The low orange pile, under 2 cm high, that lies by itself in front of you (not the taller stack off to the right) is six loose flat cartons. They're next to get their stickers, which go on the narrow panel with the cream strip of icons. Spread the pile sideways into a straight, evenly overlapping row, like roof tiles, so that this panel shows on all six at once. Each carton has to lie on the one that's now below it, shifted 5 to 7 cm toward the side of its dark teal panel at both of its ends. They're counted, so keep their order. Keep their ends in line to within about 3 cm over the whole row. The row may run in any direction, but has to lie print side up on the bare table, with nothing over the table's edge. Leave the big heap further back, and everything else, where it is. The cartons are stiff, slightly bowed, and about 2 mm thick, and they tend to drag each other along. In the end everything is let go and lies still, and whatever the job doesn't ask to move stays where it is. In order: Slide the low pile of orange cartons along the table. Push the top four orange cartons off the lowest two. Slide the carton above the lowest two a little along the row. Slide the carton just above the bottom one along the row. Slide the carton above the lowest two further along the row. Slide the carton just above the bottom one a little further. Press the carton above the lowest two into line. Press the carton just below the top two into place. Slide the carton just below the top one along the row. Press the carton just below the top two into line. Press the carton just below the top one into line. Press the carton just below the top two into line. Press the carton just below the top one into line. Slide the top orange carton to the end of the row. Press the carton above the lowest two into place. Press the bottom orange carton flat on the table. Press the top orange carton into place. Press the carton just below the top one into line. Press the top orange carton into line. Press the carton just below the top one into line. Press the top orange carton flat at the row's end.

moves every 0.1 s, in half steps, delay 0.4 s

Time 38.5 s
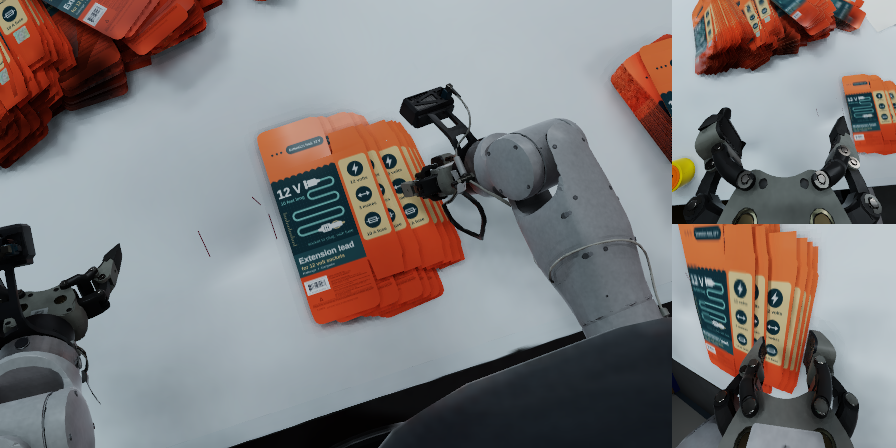C576 R529763330455588516582535545054e587698248 L422705291482562576597500523120e429679164

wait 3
R499500502
R451498483
R401494461
R428486470
R487484493
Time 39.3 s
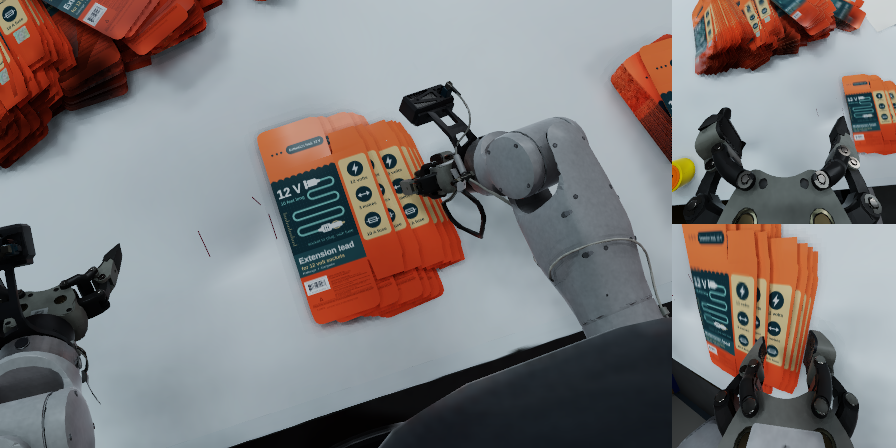C576 R529762331454587516582535545054e586698248 L422705291482562576597500523120e429679164

R543494515
R566502523
R565512521e540496514
R548518515e531496513
R525514507
